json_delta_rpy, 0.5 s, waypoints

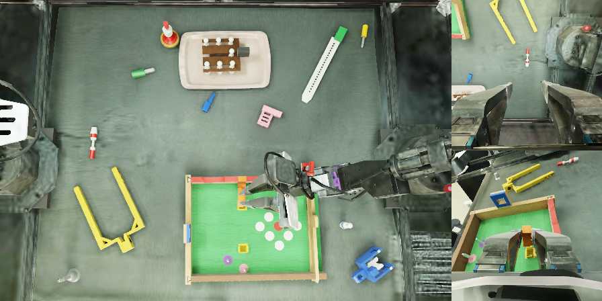R -74 -56 90, -13 87 -47, 97 1 -24, 12. L 1 294 339, 0 0 -100, 0 100 0, 36. Camera -116 -4 858, 18 -2 -98, 0 -100 2

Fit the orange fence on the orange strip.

{"right": {"position": {"x": -2.9, "y": -5.7, "z": -14.9}, "rotation": {"roll": -1.0, "pitch": 0.5, "yaw": 0.5}, "grip": 0.00}, "left": {"position": {"x": 0.4, "y": 0.6, "z": -0.2}, "rotation": {"roll": 0.1, "pitch": 0.0, "yaw": 0.1}}}
